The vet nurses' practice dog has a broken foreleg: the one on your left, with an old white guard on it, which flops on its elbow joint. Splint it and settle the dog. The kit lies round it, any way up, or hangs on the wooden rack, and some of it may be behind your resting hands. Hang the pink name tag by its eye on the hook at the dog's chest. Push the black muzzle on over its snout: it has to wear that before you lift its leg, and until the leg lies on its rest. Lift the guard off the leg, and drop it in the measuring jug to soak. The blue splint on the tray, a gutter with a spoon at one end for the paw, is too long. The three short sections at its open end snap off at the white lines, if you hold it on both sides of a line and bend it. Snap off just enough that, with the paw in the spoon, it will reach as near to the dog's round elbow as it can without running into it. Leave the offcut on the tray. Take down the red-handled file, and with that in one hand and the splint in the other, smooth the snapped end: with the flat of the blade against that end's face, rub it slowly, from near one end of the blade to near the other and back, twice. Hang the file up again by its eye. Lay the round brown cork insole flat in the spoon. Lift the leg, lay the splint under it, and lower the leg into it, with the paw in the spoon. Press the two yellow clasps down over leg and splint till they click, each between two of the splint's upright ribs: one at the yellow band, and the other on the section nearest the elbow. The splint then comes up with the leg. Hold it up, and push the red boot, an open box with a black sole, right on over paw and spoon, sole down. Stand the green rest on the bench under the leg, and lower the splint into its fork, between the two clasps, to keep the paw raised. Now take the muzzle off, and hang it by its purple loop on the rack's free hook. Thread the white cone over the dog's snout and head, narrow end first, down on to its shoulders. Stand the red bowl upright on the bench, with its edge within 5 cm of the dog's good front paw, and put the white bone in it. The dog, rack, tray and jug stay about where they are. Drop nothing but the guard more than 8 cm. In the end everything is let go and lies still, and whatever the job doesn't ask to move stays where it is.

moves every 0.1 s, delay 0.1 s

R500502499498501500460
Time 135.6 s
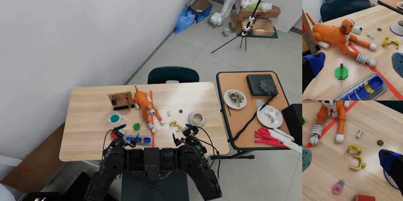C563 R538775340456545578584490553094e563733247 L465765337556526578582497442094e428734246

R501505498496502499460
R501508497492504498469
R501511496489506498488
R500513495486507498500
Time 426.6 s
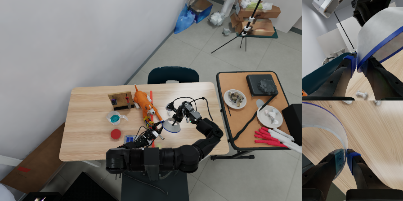C563 R534782356482598504556507582004e574723310 L517777353574467558567542439003e453754297

R500500500500500500512
hold
hold
hold
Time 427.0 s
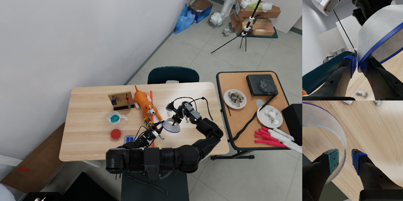C563 R534782356482598504556508582017e574722310 L517777353575468559566542438003e453754297

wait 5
R500496500
R501493499
R502485500
R505480499
R504476501 L497500500499499499499
R504477500 L493500500497499498499
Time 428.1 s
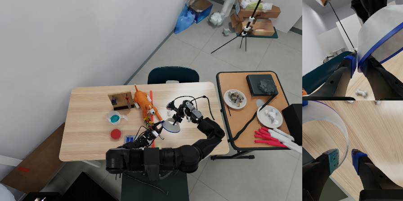C563 R534776356482598503556508583017e575721310 L517777353575468559567542438003e452754296

R503482501 L485502500492497496499
R503487501 L478504501489495495499
R502493500e503491501 L474505500486493494499
R501497500e502492501 L472505499483493493499
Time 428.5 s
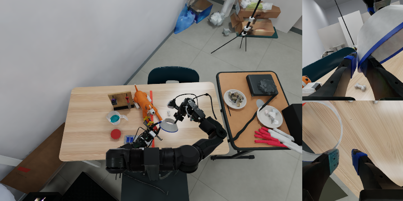C563 R535770356481598503556508583017e576718310 L511778352570470565571532437003e447755293

L474504498482493492499
L476503499483493492499
L481502499484492492499
L482503499483492492499
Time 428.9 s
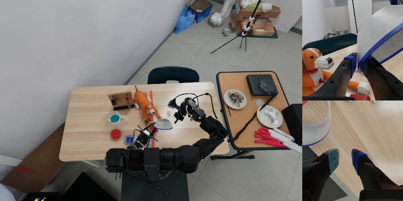C563 R536770356482598504556507583017e577716310 L500781352559483579581507441003e439754285

L486504498483493491499
L487504499483493492499
L489504499483493492499
L490503498484493492499
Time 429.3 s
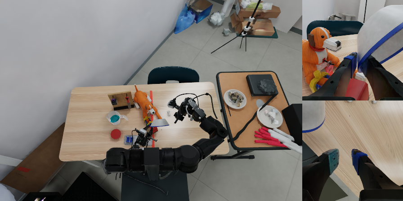C563 R536770356482598504556507583017e577716310 L496783351551495586585486449003e436753280

L491503498484493492499
L492503498483493492499
L493503499483492492498e500499485
L494503499484492493499e502499486
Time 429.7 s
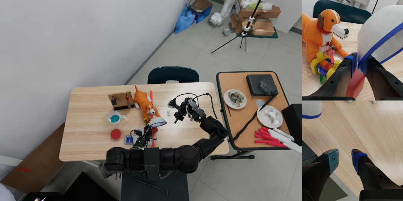C563 R536770356482598504556507583017e577716310 L492785350541514590587465466003e434752275

L496504499484492492499
L500502499484493491498
L502502499483493491499
L504502499483493492499
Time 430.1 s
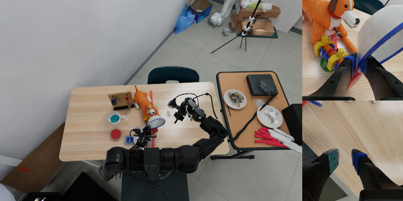C563 R536770356482598504556507583017e577716310 L491787350534529589586452483003e435752272

L508502499484493492499
L510502499484492491499
L513502499484493491499
L514502500485493492498
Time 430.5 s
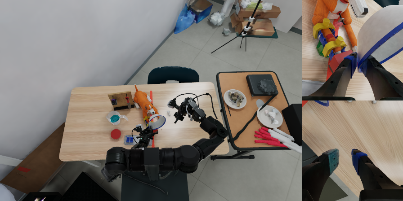C563 R536770356482598504556507583017e577716310 L494789349529547583581441504003e439753271

L511502505488494494498e523506498
L507500510492496495499e521505500
L501501508496497497499
L498502506498499499498
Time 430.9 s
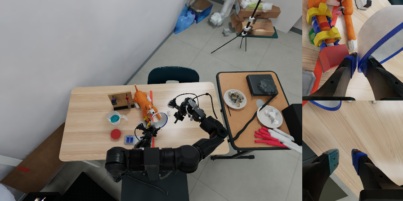C563 R536770356482598504556507583017e577716310 L498790350528557577575437519003e446755271

L497501507499499499499
L497500509
L497501508
L498501507
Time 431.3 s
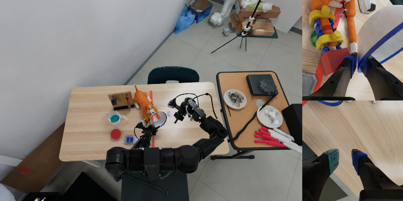C563 R536770356482598504556507583017e577716310 L496791352527558577575437521003e447756272

L498500507e507501499
L498500505e507501498
L499500502
hold
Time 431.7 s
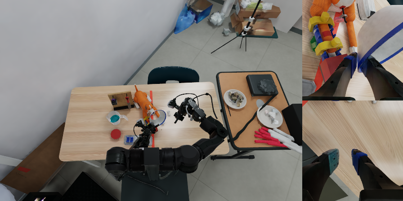C563 R536770356482598504556507583017e577716310 L495790355527557577575437520003e448756272

hold
hold
hold
hold
hold
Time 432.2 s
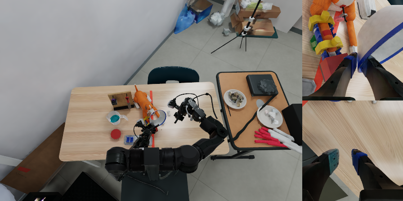C563 R536770356482598504556507583017e577716310 L496791355528557577574436521003e448756272

L499500502
L498501504
L496502509502499502498
L494502512503499502499
L492502516505499503499
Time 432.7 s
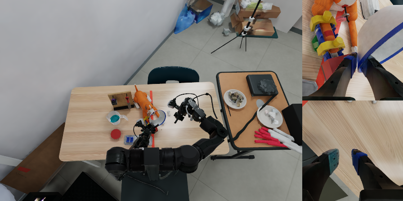C563 R536770356482598504556507583017e577716310 L495792356527558577575437521003e448756273

L489502519506498503499
L489503520505498504499
L489502520505498503499
L489500520505499502498
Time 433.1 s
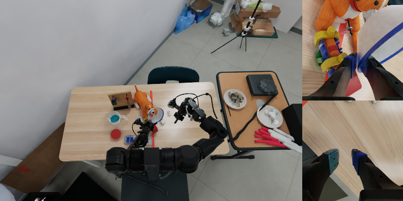C563 R536770356482598504556507583017e577716310 L491794363524553581577439517003e449757277

L489500520504499502499
L489499518
L490499516500499501499
L492499512497500498498
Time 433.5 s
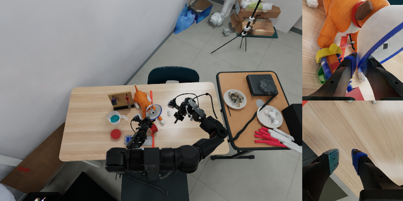C563 R536770356482598504556507583017e577716310 L488794369522551583578440516003e448757281

L492499510494500497499
L493499508492499496499
L495498507492499496499
L496499506491500495499
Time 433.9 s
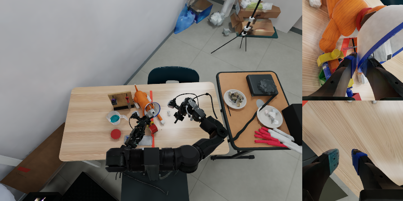C563 R536770356482598504556507583017e577716310 L486794372525558578574437523003e448756284

L496501504490500494498
L495501505491499495499
L495502505491499495499
L496504505490500495499
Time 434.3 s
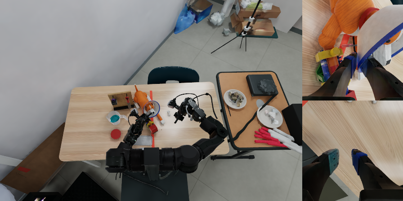C563 R536770356482598504556507583017e577716310 L486795373531566569569435532003e447756288

L495505505490500495498
L494506505492499496498e506500508
L494507504494499497499e508500505
L499504503496499497498
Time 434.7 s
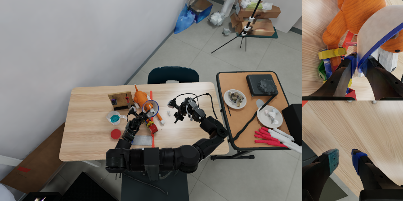C563 R536770356482598504556507583017e577716310 L484798374534572560565435540003e448755291

L500503503
L499503505499500499499
L499504504
L499502504
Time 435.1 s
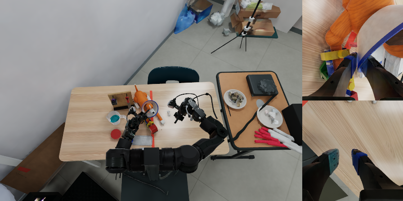C563 R536770356482598504556507583017e577716310 L484800374535573558564436541003e449755293

L499502504
L499502503
L499502502
hold
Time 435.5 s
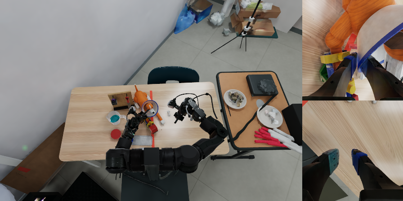C563 R536770356482598504556507583017e577716310 L484801375536572559564435540003e449755293

hold
hold
hold
L499500500499499500514
L499500500499499500514
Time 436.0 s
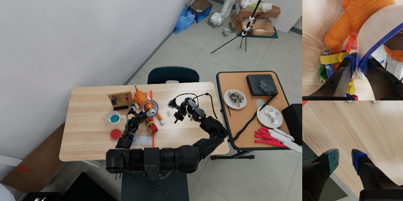C563 R536770356482598504556507583017e577716310 L484801375536573558564435541005e449755294

L500499501500500500511
hold
hold
hold
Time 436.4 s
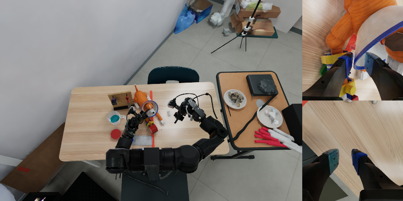C563 R536770356482598504556507583017e577716310 L483801375536573558564435542015e449755293

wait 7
L498497497
L497494494
L492488488
L485487482499501502500
L477488479500502505540
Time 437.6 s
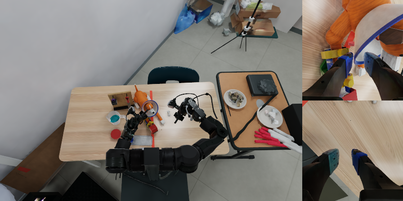C563 R536770356482598504556507583017e577716310 L481797372536573558564436542015e446755290

L473491477500504508540e482499477
L478496482499503507540e490499482
L478501484499503508540
L472505481499504511535
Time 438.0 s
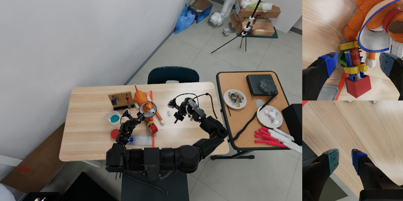C563 R536770356482598504556507583017e577716310 L474794365532576556571441539066e441755284

L468509479499504513520
L470509479499505512506
L470509479499506513500
L469509479498505513500e490494482
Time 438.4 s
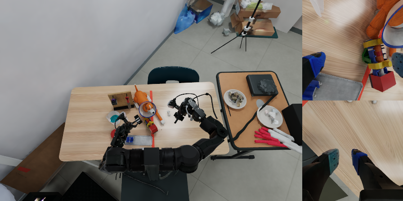C563 R536770356482598504556507583017e577716310 L462797358523581554581454535093e434752279

L470508479498505513500e493495481
L469508479498505512500
L470508479498505512500
L467508480499505513500
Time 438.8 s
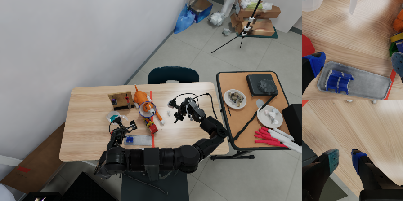C563 R536770356482598504556507583017e577716310 L451800350512585551590469530093e429749272

L469508479499505513500
L470508481499505512500e493491484
L482505488499503508500e499496489
L485504490499502506500
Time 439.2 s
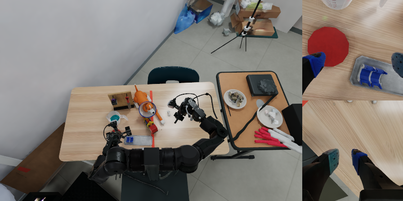C563 R536770356482598504556507583017e577716310 L439803343500587550596486524093e425745267

L486505489499502506500
L484505488499502506500
L486503492499502506500
L488502493499502505500
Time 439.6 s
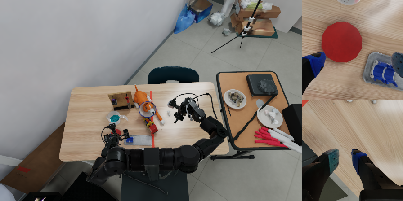C563 R536770356482598504556507583017e577716310 L435804340497587549597491522093e424743264

L491502495500502504500
L492502494499502503500
L491502495499501503500
L490502495500501504500e502499495
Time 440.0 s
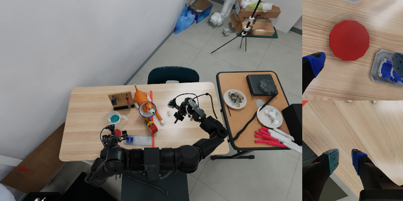C563 R536770356482598504556507583017e577716310 L433805338495587548598495520093e423742263

L491502494500501504500e502500494
L495502495
L499502497
hold
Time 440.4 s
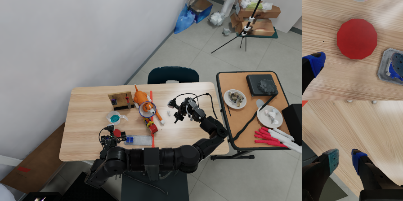C563 R536770356482598504556507583017e577716310 L430805337492587548598499519093e423742262

hold
hold
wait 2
L499503500
L499506502
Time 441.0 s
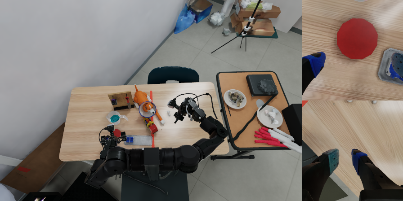C563 R536770356482598504556507583017e577716310 L430806337491587548598499519093e423742262

L499511506
L500514509
L500510506
L500509505499501500494
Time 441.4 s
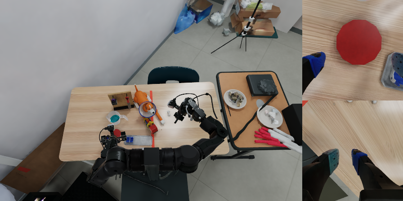C563 R536770356482598504556507583017e577716310 L429810339491587548598500519093e425744264

L500510507500501500494
L500510507
L500509505
L500504504
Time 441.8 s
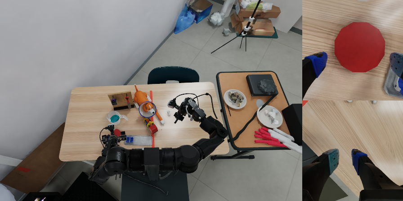C563 R536770356482598504556507583017e577716310 L429814341491587548598500519088e426746267

L501504504
L501505504
L501506504
L500504503
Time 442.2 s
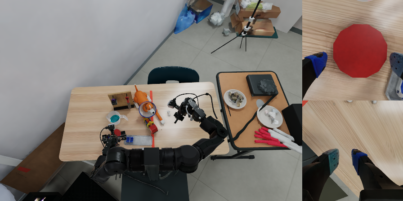C563 R536770356482598504556507583017e577716310 L428816342491587548598500519088e427747268

L501503503
L501502503
L501501503500501500460
L501500502500501500460
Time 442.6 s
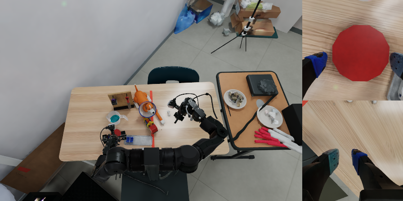C563 R536770356482598504556507583017e577716310 L428817342491587548598500518076e427747269

L501500502500500500460
L501500501500500500460
L501500501500500500460
L501500501500500500460
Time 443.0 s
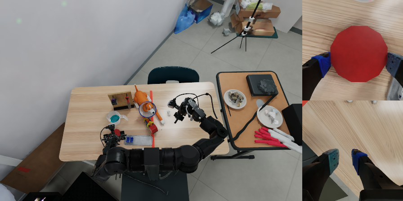C563 R536770356482598504556507583017e577716310 L428817342492587548598500518073e427747269

hold
hold
hold
hold
R499501499501499501540 L500496500
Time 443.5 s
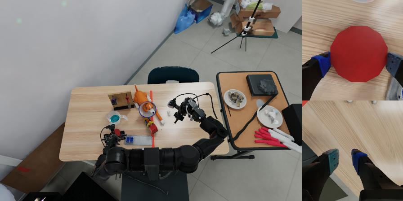C563 R536770356482598504556507583017e577716310 L429817343492587548598499518073e427747269

R498501498502499503540 L500493500
R496503495504499507540 L501486500
R494505492505498510540 L501481499500501499490
R493507489507498513531 L508477500499501495490
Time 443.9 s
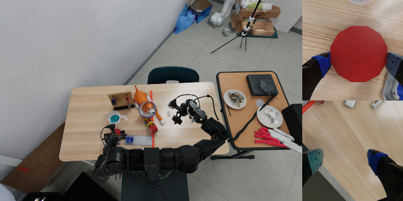C563 R534770355475596508555508583070e579716307 L430814343492588548598499518073e426747269

R492507488508497515516 L515476500498500492490
R493508486508497515500 L526479499497500488490
R492507488508497515500 L531482498496500486490
R495505490504498509500 L522488499497500490490
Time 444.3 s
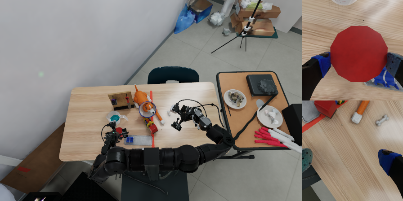C563 R531772352455587519551508586092e583715298 L437806342504590543597487518073e425745268

R495505490504499509500 L523488500497500489490
R492504491507498512500 L530487500496500486490
R496506489504498509500 L526488502497500488490
R495506489504498510500 L526488501497500488490
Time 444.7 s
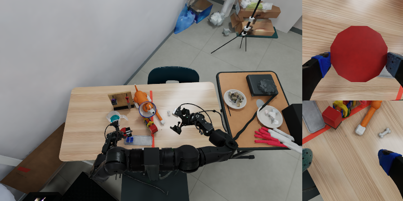C563 R528773349441576526548507587093e585714292 L449802341521591537594471519073e426747269

R493506489506498513500 L531487500496500485490
R496507489503498509500 L527488500497500488490
R497508489503499509500 L525488501497500488490
R494506490506498512500 L531487499496500485490
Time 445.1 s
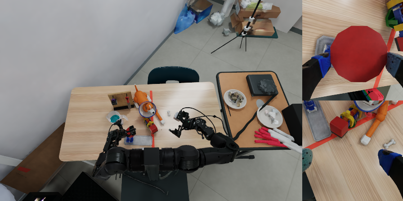C563 R525773347428562531544506590093e586714289 L460798340536588532587456522073e428748271

R498509490504499509500 L526489500497500488490
R498509491504499509500 L526488500497500488490
R494507490506499512500 L531486499496500485490
R496508491503499509500 L527489499496500487490
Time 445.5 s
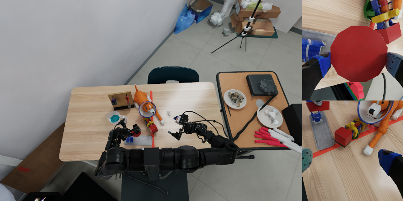C563 R523774344419547534541504591093e585715288 L472794340553581527577441525073e432751273

R496508491504499509500 L526490499496500488490
R494506491507499512500 L531488498495500486490
R496508491504499510500 L527490497496500488490e517507502
R496509491503499509500 L527490498496500488490e519507502
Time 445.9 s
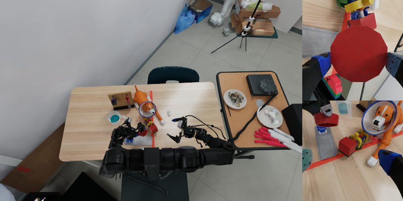C563 R521775341413534535538503592093e584719288 L481790339564573523568432527073e436753274

R495507491506499512500 L531488499495500485490
R495508491504499510500 L525489499496500487490
R497509491504499508500 L524490499496500488490
R496506493505499509500 L526490498495500487490
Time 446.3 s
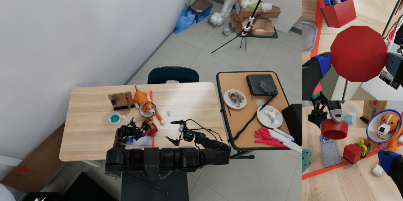C563 R519776338408517535536501593093e582725289 L492786339576562520555423532073e443755275

R496508492504499509500e489521496 L526489498496500488490
R498507494502500505500e492514495 L515494498498500493490
R499505497501501504500 L513495499498501494490e512502500
R499503497502500505500 L513495499498500494490e513502501
